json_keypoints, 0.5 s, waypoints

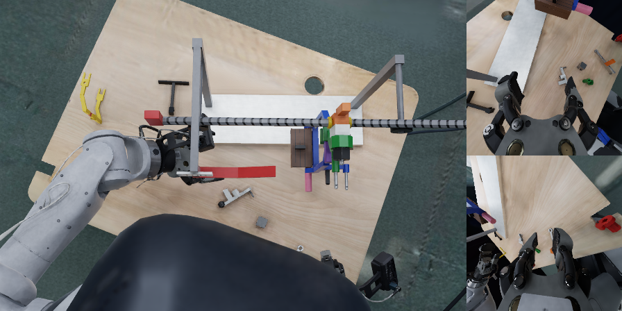R 206 -201 96, 52 16 -84, -65 -57 -50, 30. L 320 103 110, 41 -69 -60, -80 -58 12, 87. Camera 193 9 1092, 15 6 -99, 37 -93 0
{"right": {"points": [143.6, -219.4, 197.2, 221.8, -186.4, 108.8, 189.8, -214.9, 83.8]}, "left": {"points": [270.6, 185.5, 182.5, 276.6, 72.0, 116.6, 362.7, 134.6, 103.8]}}

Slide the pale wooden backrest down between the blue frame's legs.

{"right": {"points": [118.7, -300.7, 187.9, 174.6, -270.3, 80.6, 109.8, -284.7, 64.5]}, "left": {"points": [203.2, 280.2, 196.9, 221.4, 206.1, 98.8, 261.4, 256.7, 89.6]}}
